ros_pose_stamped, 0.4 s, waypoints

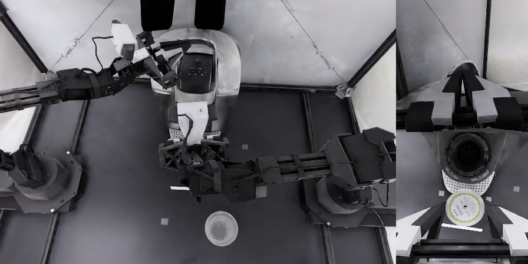R 45 -3 289, 67 7 -74, 14 -99 3, 49. L 248 28 398, 50 -86 13, -87 -50 -1, 0. Camera -209 -9 878, 44 0 -90, 4 -100 2
right_pose: {position: {x: 0.0450, y: -0.0032, z: 0.2887}, orientation: {x: -0.931, y: -0.068, z: -0.358, w: 0.012}}
right_gripper: {position: 0.0492}
left_pose: {position: {x: 0.2477, y: 0.0279, z: 0.3981}, orientation: {x: 0.570, y: -0.332, z: 0.653, w: 0.373}}
left_gripper: {position: 0.0000}

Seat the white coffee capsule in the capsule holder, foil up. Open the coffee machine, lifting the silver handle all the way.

right_pose: {position: {x: 0.0890, y: 0.0042, z: 0.3263}, orientation: {x: -0.913, y: 0.006, z: -0.408, w: -0.005}}
right_gripper: {position: 0.0438}
left_pose: {position: {x: 0.2420, y: 0.0319, z: 0.4019}, orientation: {x: 0.564, y: -0.335, z: 0.653, w: 0.378}}
